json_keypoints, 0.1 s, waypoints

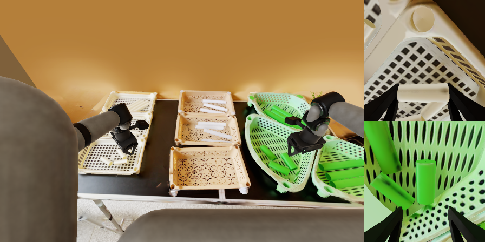R 470 -392 86, -1 0 -100, 21 -98 0, 52. L 516 290 40, 1 -1 -100, -76 -65 0, 54. Base. Camera 64 60 677, 70 0 -72, 0 -100 0
{"right": {"points": [470.4, -392.0, 205.8, 461.9, -356.4, 85.9, 477.3, -426.9, 85.6]}, "left": {"points": [514.7, 290.6, 160.5, 487.6, 265.9, 40.4, 543.6, 313.9, 40.5]}, "base": [0.0, 0.0, 0.000]}

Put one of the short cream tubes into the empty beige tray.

{"right": {"points": [470.6, -391.7, 205.2, 461.8, -356.8, 85.2, 477.2, -427.4, 85.2]}, "left": {"points": [515.8, 279.2, 190.5, 491.4, 258.8, 70.4, 539.8, 301.0, 70.6]}, "base": [-0.2, -0.2, 0.000]}
